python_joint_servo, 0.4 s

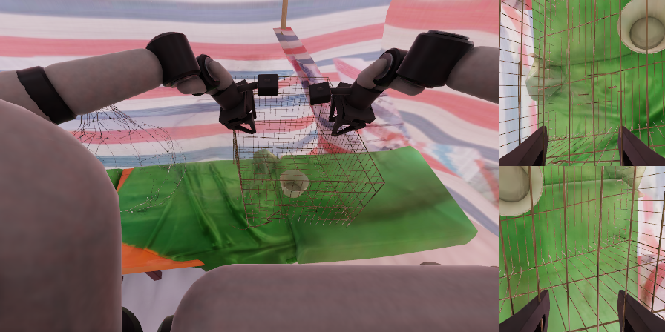R joints -56 66 -45 -132 1 50 -66, 499 -158 435, 27 17 -95, 96 -3 27, 43. L joints -58 59 -49 -125 20 36 -51, 503 55 439, 23 -50 -83, -96 3 -29, 45. Torso joints 360. Base. Camera 64 62 735, 69 0 -72, 0 -100 1
right.servo_j([-0.975, 1.157, -0.787, -2.301, 0.020, 0.876, -1.154])
right.gripper.move(0.043)
left.servo_j([-1.013, 1.024, -0.852, -2.176, 0.345, 0.636, -0.895])
left.gripper.move(0.045)
torso.move(0.360)
base.move(0.000, 0.000, 0.000)

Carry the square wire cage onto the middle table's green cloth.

right.servo_j([-1.034, 0.949, -0.877, -2.270, -0.060, 1.058, -1.163])
right.gripper.move(0.000)
left.servo_j([-0.965, 1.172, -0.810, -2.136, 0.348, 0.446, -0.954])
left.gripper.move(0.000)
base.move(0.000, 0.000, 0.001)
